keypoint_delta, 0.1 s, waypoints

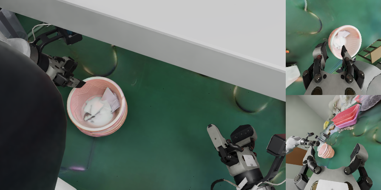R 185 693 177, -29 7 95, 71 69 16, 121. L -174 761 318, 53 84 10, 60 -29 -75, 42. Camera 949, 0 94 33, 100 0 0

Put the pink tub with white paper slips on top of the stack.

R500501500501498501500499501 L468451519506497498502499506
